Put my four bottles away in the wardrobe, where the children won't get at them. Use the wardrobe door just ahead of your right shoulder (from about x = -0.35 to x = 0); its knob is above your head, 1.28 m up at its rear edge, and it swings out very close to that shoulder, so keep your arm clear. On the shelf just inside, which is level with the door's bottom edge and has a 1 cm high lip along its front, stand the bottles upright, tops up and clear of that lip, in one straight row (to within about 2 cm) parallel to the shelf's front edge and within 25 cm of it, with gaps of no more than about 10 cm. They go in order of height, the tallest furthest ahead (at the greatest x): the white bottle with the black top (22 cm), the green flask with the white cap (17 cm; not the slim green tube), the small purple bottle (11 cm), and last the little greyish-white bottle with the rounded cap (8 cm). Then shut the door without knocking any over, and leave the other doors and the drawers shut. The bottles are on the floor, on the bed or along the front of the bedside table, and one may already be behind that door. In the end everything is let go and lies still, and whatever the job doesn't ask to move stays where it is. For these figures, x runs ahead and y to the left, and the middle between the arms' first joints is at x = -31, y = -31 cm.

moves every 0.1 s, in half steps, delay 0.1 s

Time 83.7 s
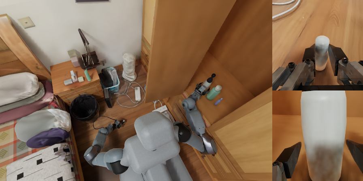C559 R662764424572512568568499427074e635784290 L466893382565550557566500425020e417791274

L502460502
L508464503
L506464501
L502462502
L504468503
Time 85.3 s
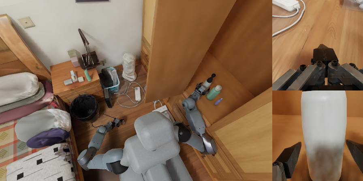C559 R662764424572512568569499427074e635784290 L466879382565550557566500425004e410785269

L488524500500500500540
L495530503500500498528
L502550500500500500516
L498566500500500500507
L498558498
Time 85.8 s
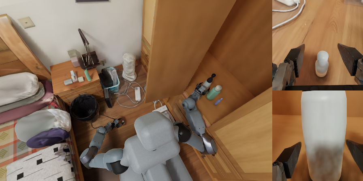C559 R662764424572512568569499427074e635784290 L465887382566549557565500424055e413788272

L494544497
L496522499500498502460
L502508500500500502460
L502502500500500500460
L502500498500500500475
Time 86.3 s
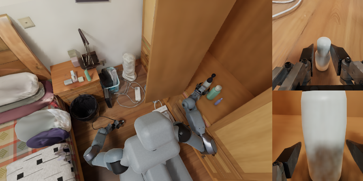C559 R662764424572512568569499427074e635784290 L464894382565550557566500425020e418791275

L502500500500500500481
L502500500500502500481
L502500500500502500481
L502474500
L502450500
